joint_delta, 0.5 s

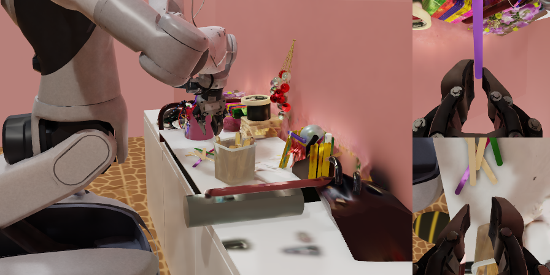R joints -37 -52 9 -102 -33 -26 70, 344 -53 97, 0 28 -96, 100 2 1, 21. L joints -15 -74 47 -119 36 -24 -88, 387 232 225, 54 55 -64, -72 70 -1, 8. Camera 49 -1295 466, 22 93 -29, 97 -23 0

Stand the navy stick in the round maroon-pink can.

R493480458532469514459499 L462237713467543733500496
